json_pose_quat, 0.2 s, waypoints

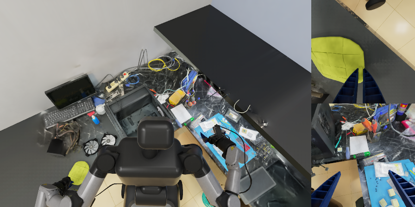R 240 -410 233, 74 31 -60, 40 -91 2, 102. L -90 576 27, 30 -9 -95, -90 29 -31, 9. Camera -186 -23 1382, 49 -1 -87, 0 -100 1
{"right": {"position": [0.240, -0.410, 0.233], "rotation": [0.085, -0.874, -0.188, -0.441], "gripper": 0.102}, "left": {"position": [-0.090, 0.576, 0.027], "rotation": [0.093, -0.582, 0.798, -0.127], "gripper": 0.009}}

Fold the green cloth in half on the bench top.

{"left": {"position": [-0.076, 0.573, 0.071], "rotation": [0.034, -0.585, 0.809, -0.041], "gripper": 0.000}}
